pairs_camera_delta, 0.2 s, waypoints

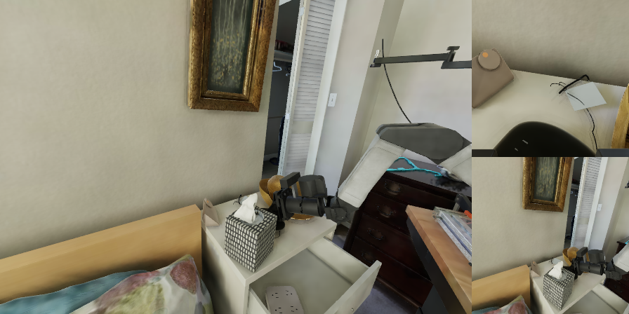R 127 207 701, -71 8 70, 68 -21 70, 23. Camera 482, 5 -94 -33

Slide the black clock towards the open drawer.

position x=+9 y=+11 z=-10 rotation rx=-1.4 ry=+0.8 rz=-1.2 grip=+1
